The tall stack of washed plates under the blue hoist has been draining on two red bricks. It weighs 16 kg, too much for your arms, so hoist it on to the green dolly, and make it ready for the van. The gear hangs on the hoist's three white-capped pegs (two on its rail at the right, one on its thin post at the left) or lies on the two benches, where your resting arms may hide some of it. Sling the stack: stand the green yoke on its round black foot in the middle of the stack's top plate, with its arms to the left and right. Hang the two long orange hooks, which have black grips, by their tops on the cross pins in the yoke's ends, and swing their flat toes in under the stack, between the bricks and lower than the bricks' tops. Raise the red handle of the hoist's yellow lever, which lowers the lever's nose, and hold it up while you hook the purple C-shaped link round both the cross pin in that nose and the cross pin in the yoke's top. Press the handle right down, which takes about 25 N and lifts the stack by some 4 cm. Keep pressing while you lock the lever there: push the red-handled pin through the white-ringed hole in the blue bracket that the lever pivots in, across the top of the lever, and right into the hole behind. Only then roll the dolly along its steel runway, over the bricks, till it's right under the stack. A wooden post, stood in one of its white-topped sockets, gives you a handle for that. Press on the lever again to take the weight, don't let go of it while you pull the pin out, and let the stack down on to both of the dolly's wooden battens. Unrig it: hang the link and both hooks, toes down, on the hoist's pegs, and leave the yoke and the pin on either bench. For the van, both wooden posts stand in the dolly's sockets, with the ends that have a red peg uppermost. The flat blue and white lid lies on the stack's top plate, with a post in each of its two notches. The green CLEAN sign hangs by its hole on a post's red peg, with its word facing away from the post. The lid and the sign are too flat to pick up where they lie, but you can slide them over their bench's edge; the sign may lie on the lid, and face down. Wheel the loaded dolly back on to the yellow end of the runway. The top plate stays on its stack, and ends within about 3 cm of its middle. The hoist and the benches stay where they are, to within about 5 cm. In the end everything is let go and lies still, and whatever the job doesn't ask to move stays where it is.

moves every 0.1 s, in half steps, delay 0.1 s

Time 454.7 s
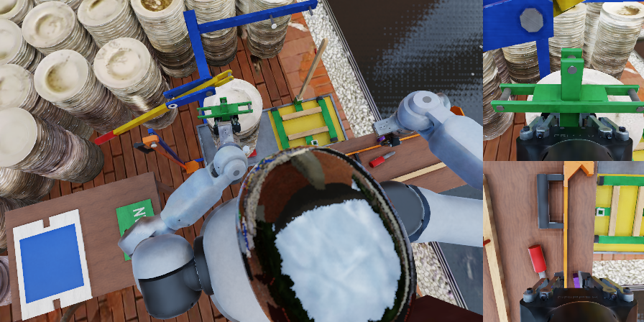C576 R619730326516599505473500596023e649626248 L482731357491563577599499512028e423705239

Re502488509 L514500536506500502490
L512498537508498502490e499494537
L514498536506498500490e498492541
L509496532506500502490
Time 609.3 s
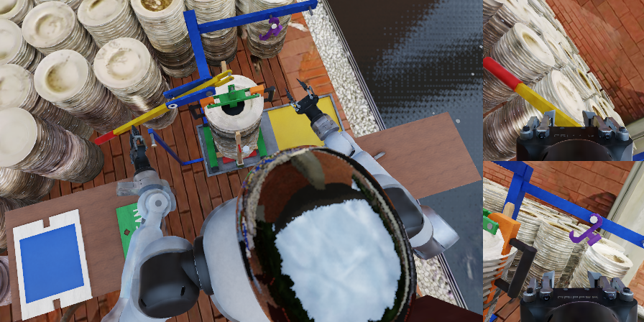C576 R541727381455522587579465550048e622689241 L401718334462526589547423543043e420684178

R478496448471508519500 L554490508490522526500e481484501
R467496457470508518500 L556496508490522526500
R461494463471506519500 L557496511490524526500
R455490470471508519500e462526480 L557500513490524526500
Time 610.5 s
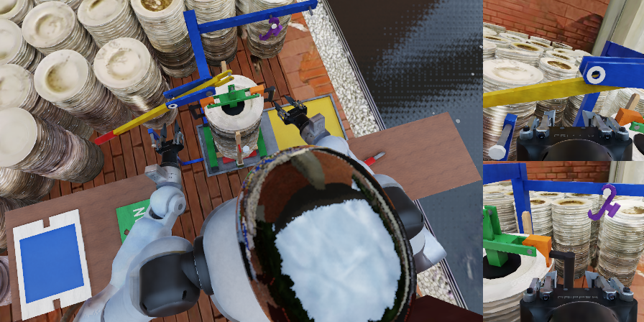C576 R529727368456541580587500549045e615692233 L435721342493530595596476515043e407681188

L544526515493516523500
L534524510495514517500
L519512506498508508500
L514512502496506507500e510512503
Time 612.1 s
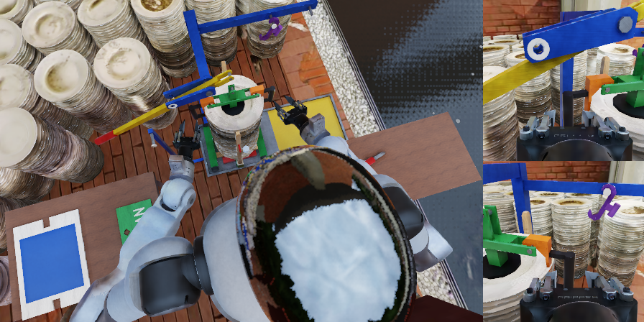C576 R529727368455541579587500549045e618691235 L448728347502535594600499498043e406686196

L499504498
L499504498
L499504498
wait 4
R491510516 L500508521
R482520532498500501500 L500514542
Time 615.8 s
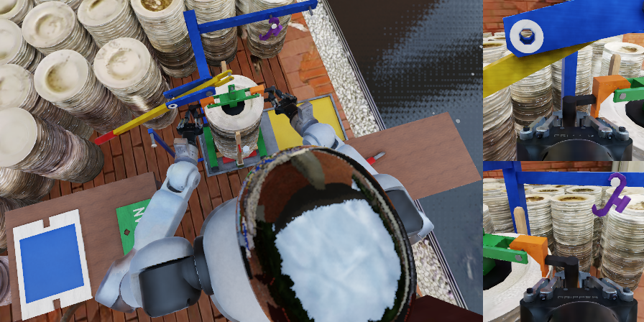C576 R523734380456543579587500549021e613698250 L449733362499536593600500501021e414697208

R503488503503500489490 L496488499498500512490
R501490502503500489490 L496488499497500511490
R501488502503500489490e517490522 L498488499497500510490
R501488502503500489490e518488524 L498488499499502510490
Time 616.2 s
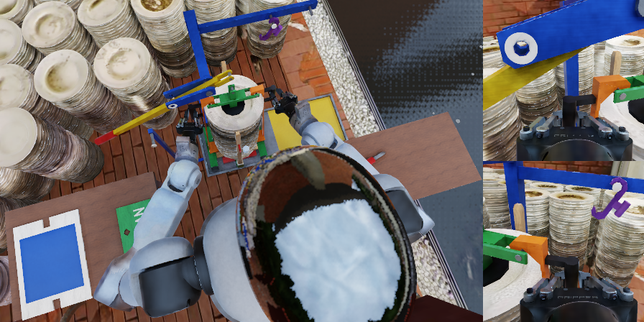C576 R523732380460545580587492549021e614697252 L448732361496538593600507501021e413697209

R501486502503500489490 L498488499498502512490
R501476502505500491490 L498478499499500510490
R499466502504500493490 L498468499500500508490
R501452502e520484525 L498456501
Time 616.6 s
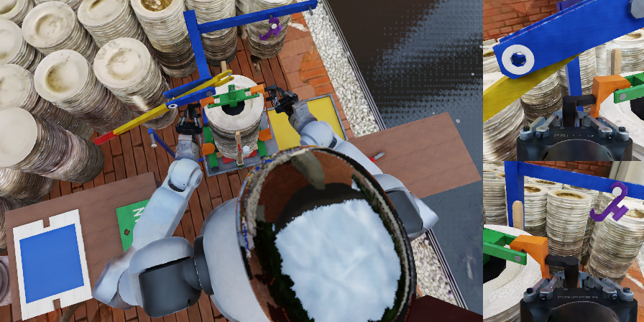C576 R525730380463547580586485548021e617695255 L447730361494540592599514501021e411696210

R499442504e525480528 L495444503
R523452515503498503490 L484458491504504501490
R544466526500498506490 L473476477504510501490
R556478529 L473496471501510502490
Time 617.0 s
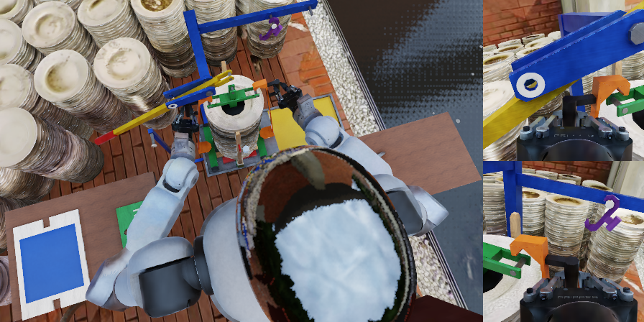C576 R530722383462546580586487549021e623690259 L444723359497538592599515497021e407692207

R553482531501500504490e544454515 L483498459500510500490
R554484535500500506490e545450518 L496498449501510498490
R555484539501500502490 L501500448501510498490
R550486542501500504490 L497504447501510496490
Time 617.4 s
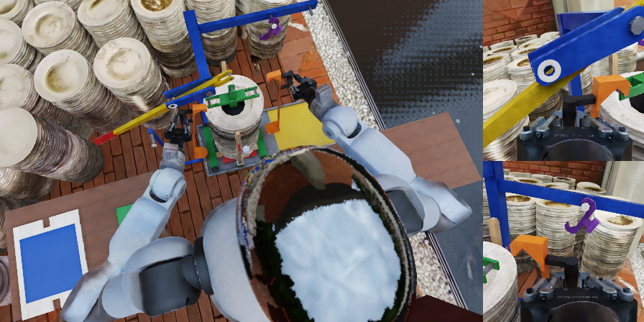C576 R541719390461545580587489549021e630683261 L442724350503538592598515491021e400681199

R548488548500500506490 L487504444502508494490
R554486556 L482508440500508494490e478434454
R533488537e517476522 L492504462e492464471
R530486538501502504490e516476524 L488504463501504496490
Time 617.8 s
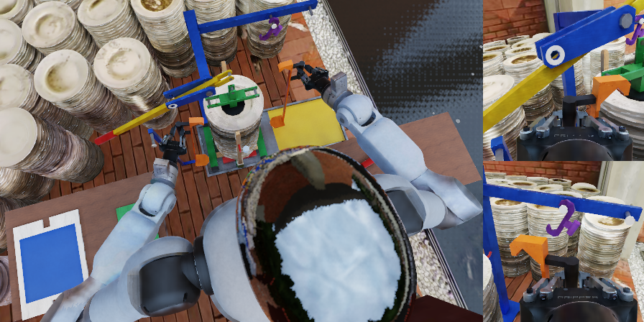C576 R550718398460544580587492548021e633679264 L439726340509538592598511486021e395669192

R535490544498500506490 L485502452504504495490
R551488559501500504490 L478512439499506496490
R535486542 L487512459497504497490
R534488539501502504490 L482510463499504498490
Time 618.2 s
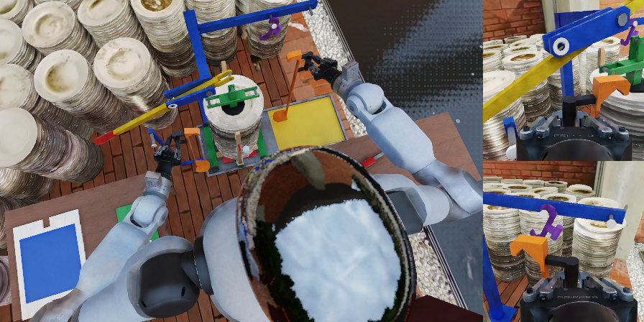C576 R557716407458544580587495548021e635675269 L436727331513537592598508483021e391657189

R536488546498500506490 L477508458502504494490
R553482562501500504490 L470516447500506494490
R535484544 L482514463
R534488541501502504490 L476512470e492468498
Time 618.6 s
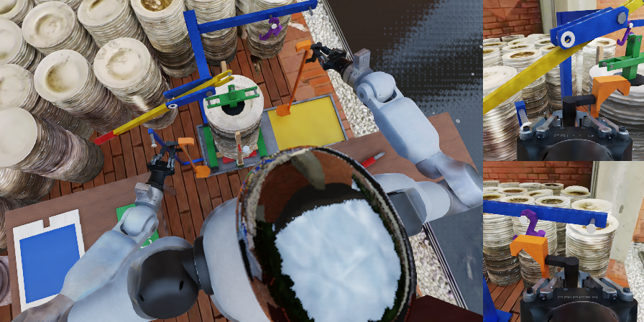C576 R565715415457543579587498549021e635674273 L431728323517536592598505481021e387646189

R534488546500500506490 L467508469501502496490e492462500
R551484559500500506490 L456514464499504496490
R534490539 L472512475
R529492542501502504490 L465512479499502498490e499482496
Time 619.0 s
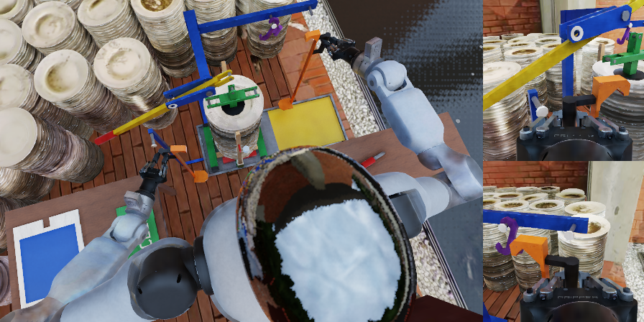C576 R573713424455542579587502549021e634673278 L424730318519536591598502479021e385640189

R526492552498500506490 L452510479502500494490e506490485
R532488560 L439514480501498496490
R516492559500502506490 L439514482
R497502553500500508490 L442510485501500498490e517510472
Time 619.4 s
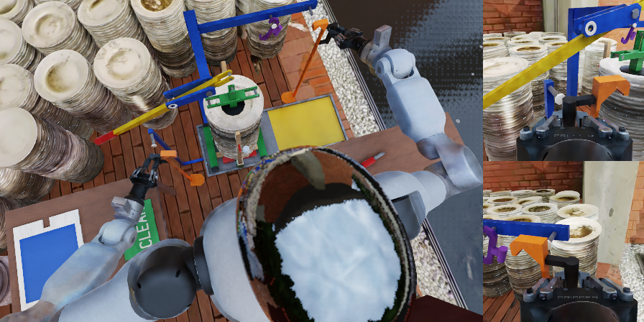C576 R578712434454541579587505548021e632674285 L415732314520534592598498479021e386638188

R488504547498498508490 L445510488501500498490e524522463
R494498534 L460506494
R495496515 L465500504503492497490
R495498503 L473500507502490494490e522528475
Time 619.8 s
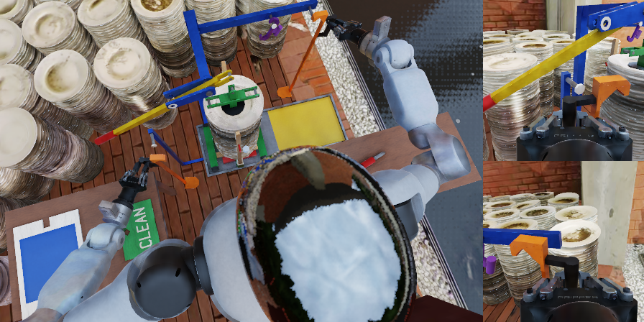C576 R577712440453541578587508548021e628676291 L406734313519534592598497481021e389641183

R492498500 L478504504501490496490e525532472
R492498500 L479500506502492499490
R492498500 L488496507
R494498500 L494500505501492496490
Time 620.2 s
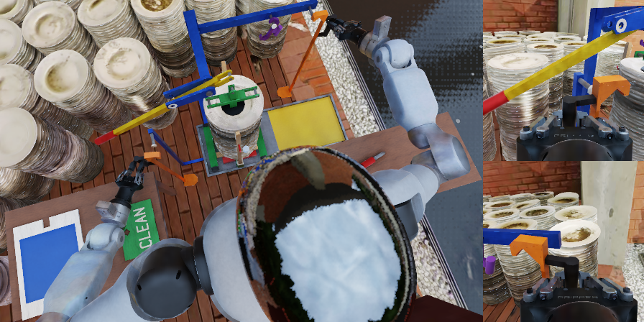C576 R577713440453541578587508549021e628676291 L403735313515533593599495486021e392645180

R496496501 L496500507501488496490e520526481
R498498501 L502498513501486496490e525530480
L502494515504486495490
L504492516504488495490
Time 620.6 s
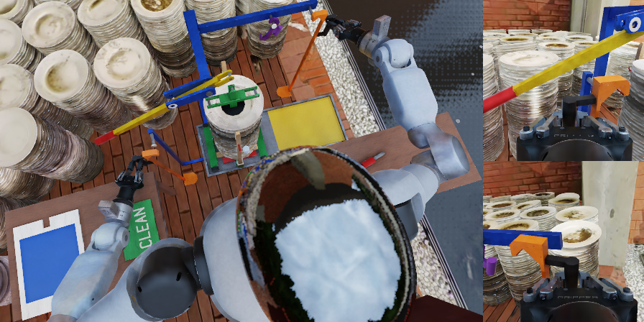C576 R576712440452540578587508549021e627676292 L401735315506533594600493496021e395648178

L503496509501492496490
L507496506
L507496504
L505496504
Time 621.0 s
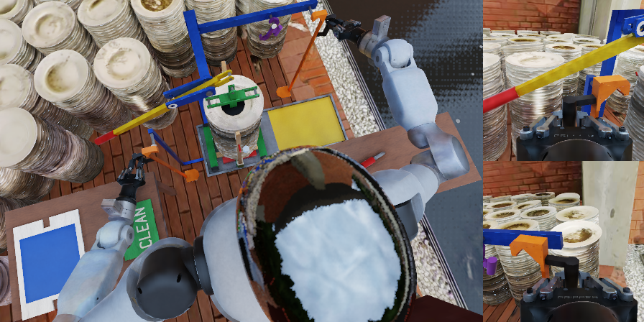C576 R576712440452540578587508549021e627676292 L401736316503533594600492500021e396650177

L504496501
L504494501
L504496501
hold
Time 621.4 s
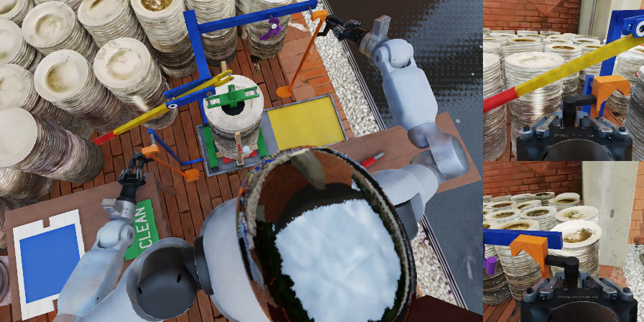C576 R576712440452540578587508549021e627676292 L401735316503533594600491499021e396651178

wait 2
R492500519499500502490 L500498521
R486500540 L498498541500498500490
R486500548 L490498553
R493500544 L486500548
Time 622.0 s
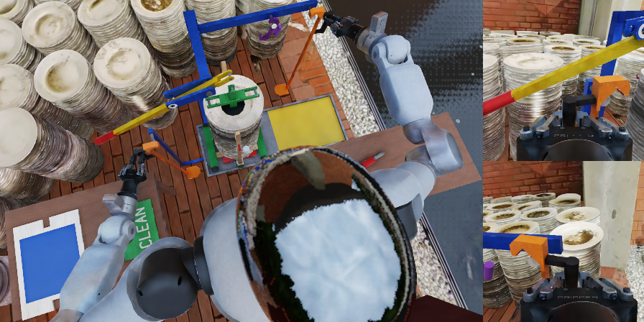C576 R573712446451540578586509549021e624677297 L401735323503533594600491500021e395654180

R498502535 L485502537
R501512519 L490512518
R504520507 L494520505
R502524501 L494526498
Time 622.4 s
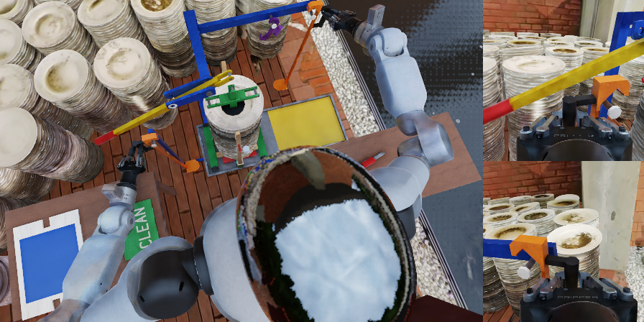C576 R573714451452540578587509549021e620678301 L400736327503532595600491500021e395658183

R502512501 L494516500
R502508501 L494512500
R502510501 L496512499
R500514500 L496514499
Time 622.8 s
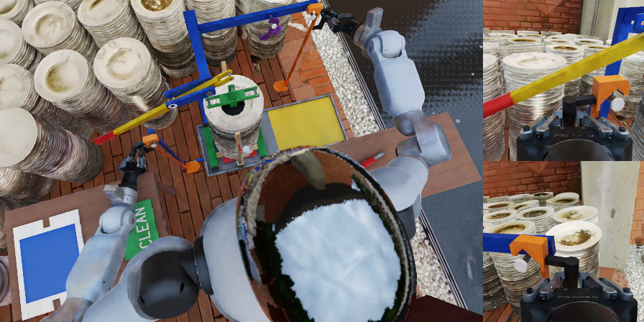C576 R573716451452540578587509549021e619678302 L399739327503532595600491500021e396661183

R501514498 L496516499
R502512499 L496514499
R502510499 L496512499
R501508498 L496506499
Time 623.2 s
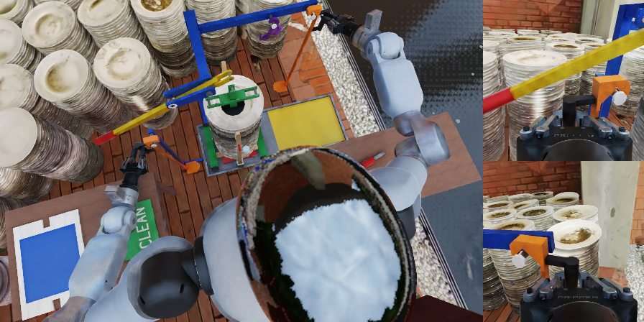C576 R574718451452540578587509549021e619679302 L399741327503532595600491500021e397662183

R500504500 L498506499
L499504498
L499504498
L499504498
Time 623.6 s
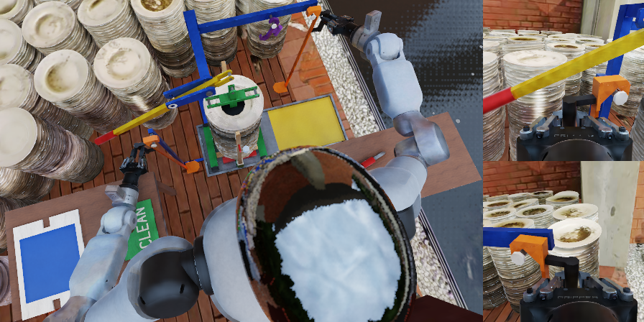C576 R574719451452540578587509549021e619679302 L399741328503532595600491500021e397663183

L499504498
L499504498
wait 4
R500500500500500500523 L500502500498500499524
R500500500500500500523 L500502500498500499524
R501502498500500500521 L502500501500500500521
R501504496498500499507 L502500501500500500506
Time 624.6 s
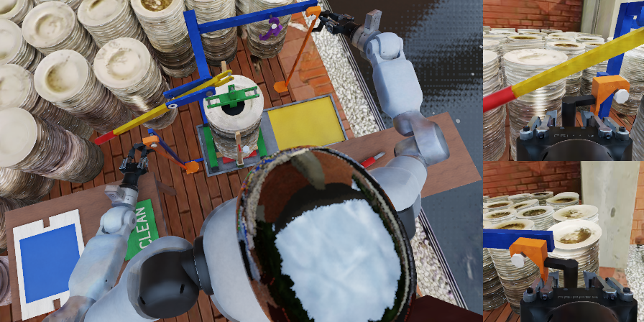C576 R573718451452540578587509549043e619679302 L399741327503533594600491500043e397662183

R501504498
hold
hold
R502504499
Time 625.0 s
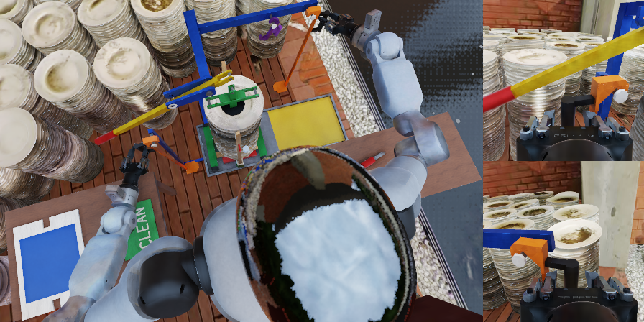C576 R573718451452540578587509549044e619679302 L399741327503533594600491500044e397662183

R502504499
hold
R516490475 L498490472
R529478452 L498480445
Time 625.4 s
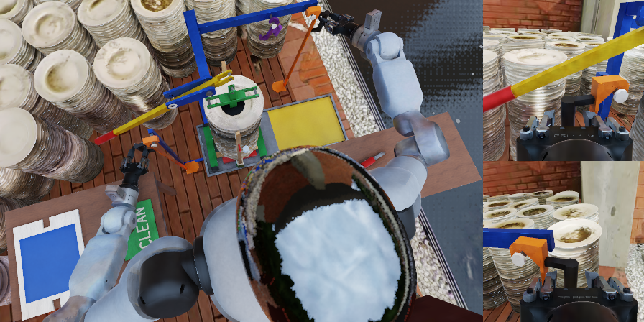C576 R574718449452541577587510549044e621678300 L399740326503532595600491500044e396660182

R531472451 L497482441
R500476446 L497488439492500500500
R477480437 L493488433485498500500
R469484443498496499500 L496490444487498500500e507444471
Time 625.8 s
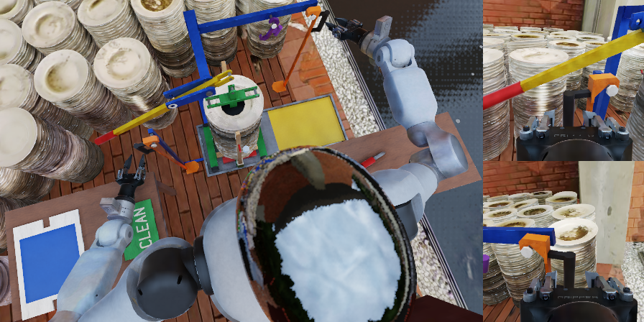C576 R578714439453541578587509548044e628676291 L398737313502537593600491502044e395648177

R459488448 L496494449484498499500e516456467
R452488450499500498500 L490496449480496498500
R442494443 L490492449479496500500
R456490460499498498500 L496494465485496500500
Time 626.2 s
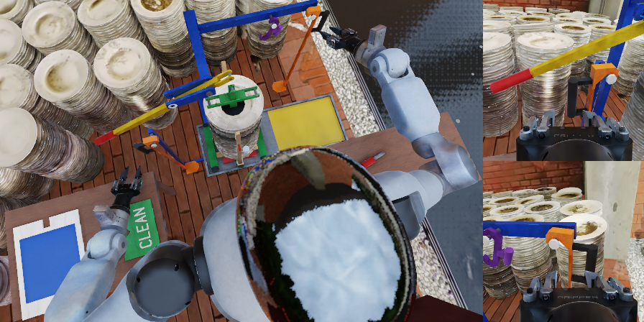C576 R570713428453543577587509548044e631676283 L396737303500549587599490506044e398638172

R458492460 L494494465485496500495
R453488455498500499500 L490496455482496499495
R442492443496500499500e515488477 L489494447480496498500
R456492460e516482490 L493494467485496500500
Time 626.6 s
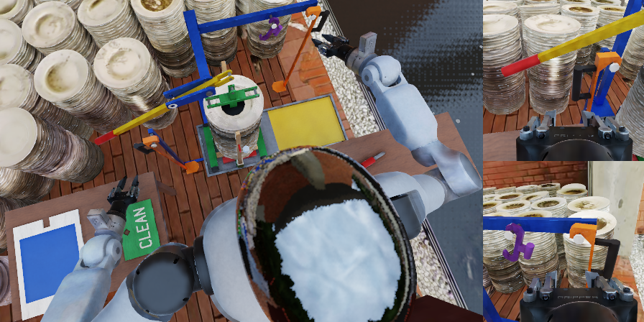C576 R562712420455546576588509547044e633675279 L395737294498560580599490510039e402632166

R456492460499498498506 L491494466485496500500
R454494453497500497506 L492494458482496499500
R440492442 L488494448479496500500
R456492460500500500500e512482495 L493494467485498500500
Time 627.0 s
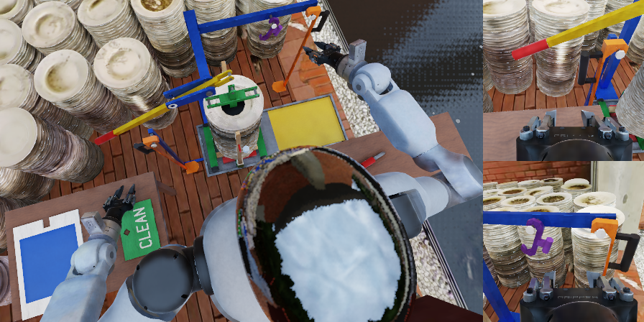C576 R554712411456548576588508547049e635673277 L393737285495570571598491515039e407627162

R456494458498500499500e515476500 L491494466485496500495e525490480
R456492451497502497500 L490496455482496499495e532492478
R441492440 L490492451479496500500
R454494457498498499500e507488504 L490494470485496500500
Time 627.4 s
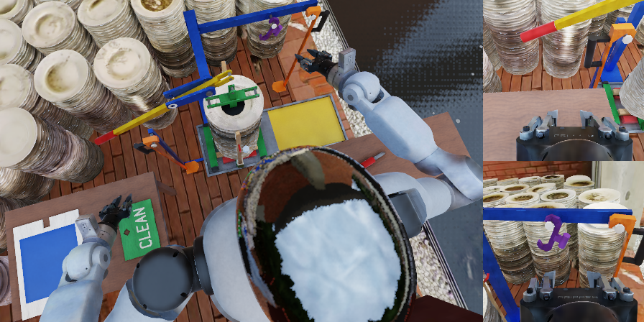C576 R546711403458550576589508544049e636672276 L391737276494579561598492519035e412624158

R457496456e510480509 L490494470485496500500
R456492453499502498500 L488496455482496499500e521494485
R441494439496500499500 L486494448479496500500e523490486
R454492457e501494511 L490494470487496500500
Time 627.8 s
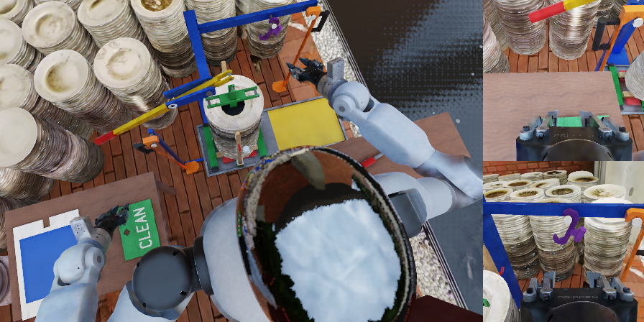C576 R538711393460553575590507543049e636671276 L389737267494587550597494523035e415622157

R458492458500500500505e504488516 L492494471485496500495
R458496452499502498505 L490496455479496500495
R439498438 L486494450479496500500
R456494460 L489496467487498500500
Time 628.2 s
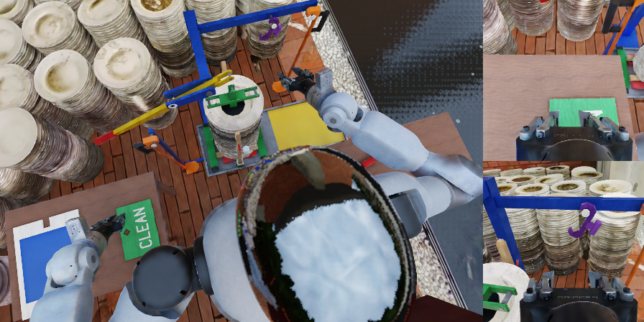C576 R530711384461554574590506542054e635673278 L388736259493592538596496527030e416619156

R458496460498500499500e492504519 L491502468487498500500e491474508
R456496453e488508526 L494510458485496500500e488472511
R441496440 L493512452484496499500
R456496460 L495508467488498498500
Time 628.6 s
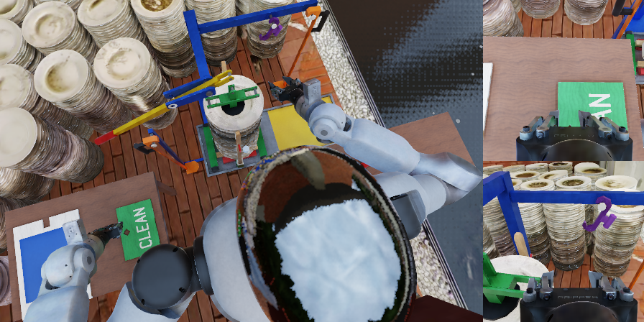C576 R522712375462556574591506542054e632676280 L387738251493595529596498529030e415616157

R455502463498498499500 L495520475
R451504462e469528526 L498536472
R436506450e464530529 L506548460496498501500
R456502466 L505534470
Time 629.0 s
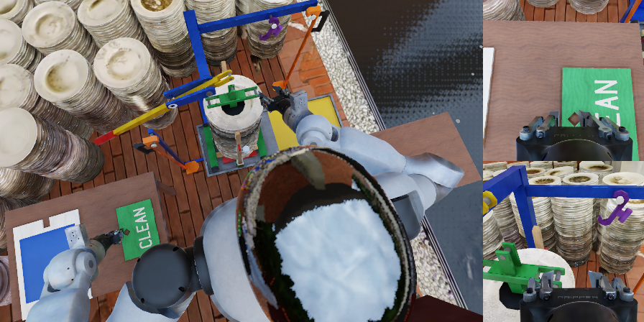C576 R513714367463557574591505542054e625683282 L387744246492596526595500530030e415615158

R452510471500498500500 L502514488
R447518476 L496502499
R436526468499498498500e451532531 L496500501
R458520479e470510537 L496500501
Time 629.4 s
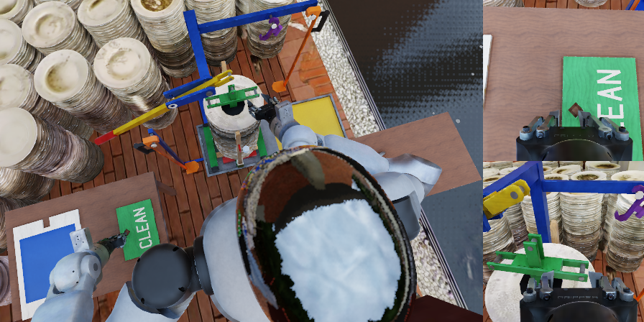C576 R503717361463557573591504542054e618690285 L388745244492596526595500530030e415615158

R463514491499496496500 L496500501
R466518494
R466518494497498497500
R476516497497498495500e478500533
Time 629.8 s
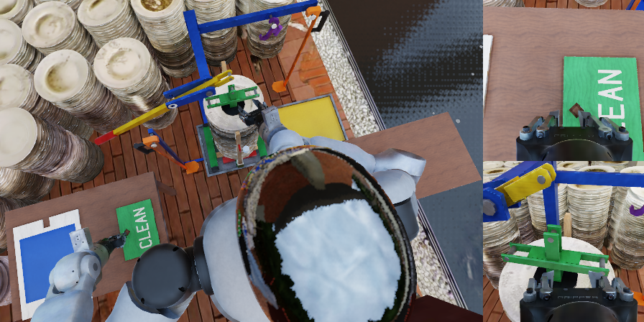C576 R497721359464559572590502544054e612692290 L387745244492596525595500530030e414615158

R479510500e484492539
R485506502
R486508498499500498500
R486506498
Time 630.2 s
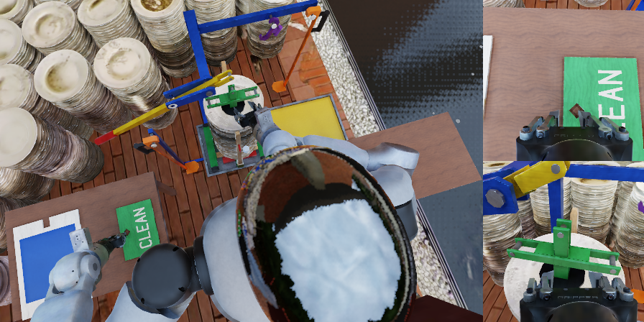C576 R493723359464561571589500545054e609692295 L387745244492596525595500530030e414615158

R487504500e492490527
R489506501501498498500e495486530
R491504503
R494504500
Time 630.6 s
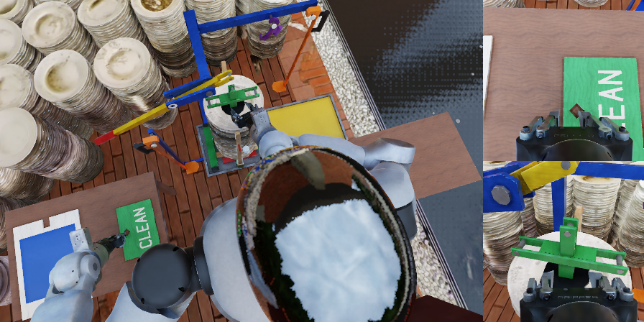C576 R491725359464561570589499546054e607692298 L387745244492596526595500530030e414615158

R494500498
R498496501e497494511
R498496501e498494512
R499496502
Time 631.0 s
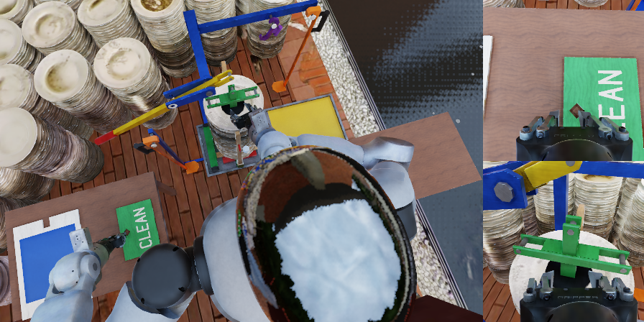C576 R491725359464561570589499546054e607692299 L387745244492596526595500530030e414615158

hold
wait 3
L500506500
L499510502501502498500
L500512500
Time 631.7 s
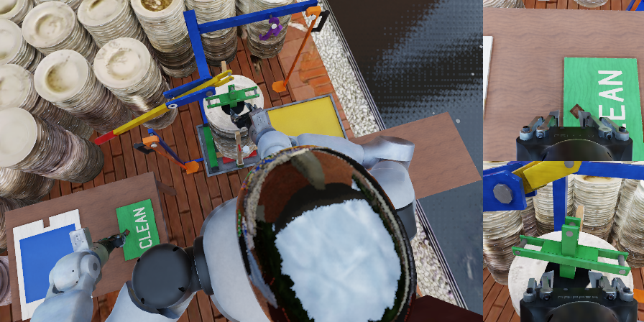C576 R491725359464561571589499545054e607691299 L387746245493596526596500529030e414615158

L498512501500502500500
L500510500
L500508500
L500506500
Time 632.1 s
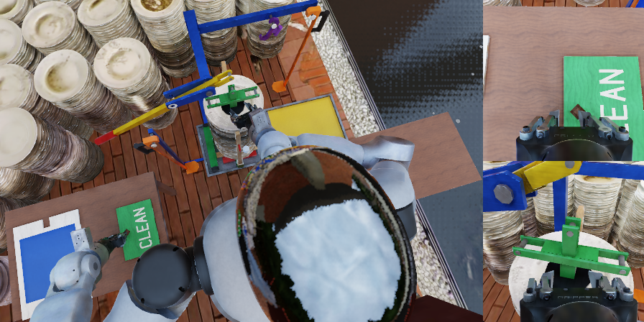C576 R491725359464561571589499546054e607691299 L387748245493596526596500528030e412616159

L501506502e504512495
L502506501e504512495
L500506500
L501506498
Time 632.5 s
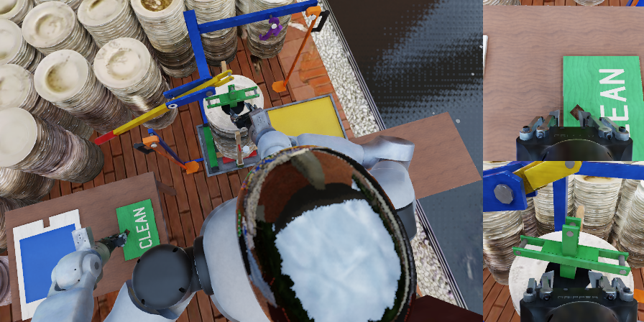C576 R491725359464561571589499546054e607691299 L387749245493596526596500528030e412617159

L500506500
L500506500
L500506500
L500500500
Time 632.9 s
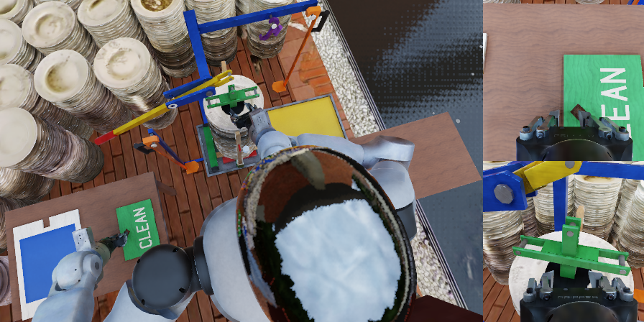C576 R491725359464561571589499546054e607691299 L387749245493596526596499528030e412617159

hold
L500498500
L501496498
hold
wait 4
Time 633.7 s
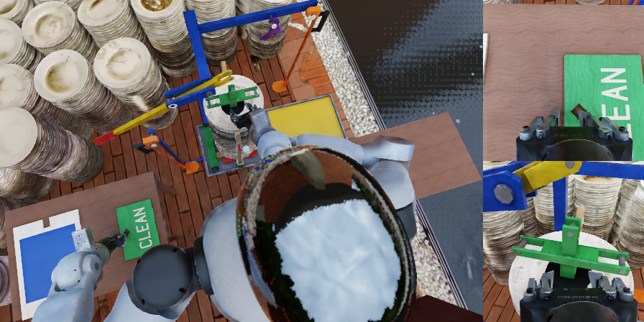C576 R491725359464561571589499546054e607691299 L387749245493596526596500529030e412617159

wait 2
L499500504
L498500508
L498502508
L496504505
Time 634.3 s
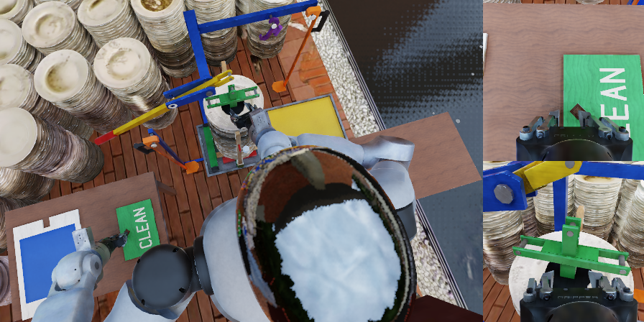C576 R491725359464561571589499546054e607691299 L387749245493596526596499528030e412617159

L497506503
L498506501
L498506501
L500500500
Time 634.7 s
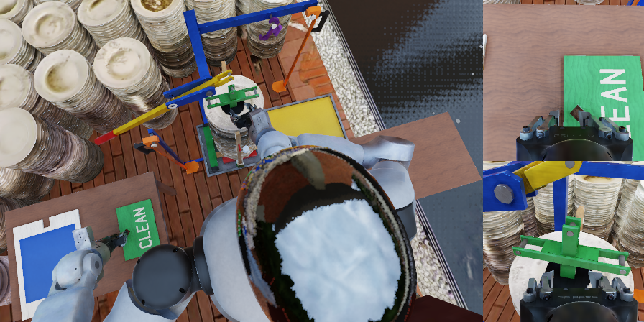C576 R491725359464561571589499546054e605692299 L387749245493596526596500529030e412618159

hold
L500498500
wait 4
R494514515498508501500
R486528527498516501500
R491522522498512499500
R496520522498512499500 L500500500500500500470
R494520525498514499500 L500500500500500500470
